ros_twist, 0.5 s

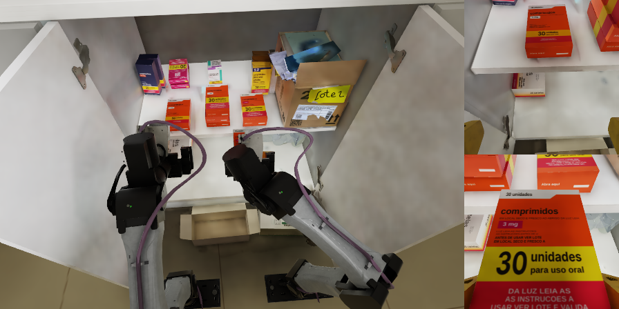R 297 -33 352, 86 -1 -51, -1 -100 1, 77. L 296 187 399, 85 -1 -53, -1 -100 0, 94. Camera -97 34 938, 57 -3 -82, -7 -100 -1

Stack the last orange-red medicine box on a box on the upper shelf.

right_twist: {linear: {x: 0.001, y: -0.032, z: 0.057}, angular: {x: 0.00, y: 0.00, z: 0.00}}
right_gripper: {position: 0.074}
left_twist: {linear: {x: 0.000, y: 0.000, z: 0.000}, angular: {x: 0.00, y: 0.00, z: 0.00}}
left_gripper: {position: 0.094}
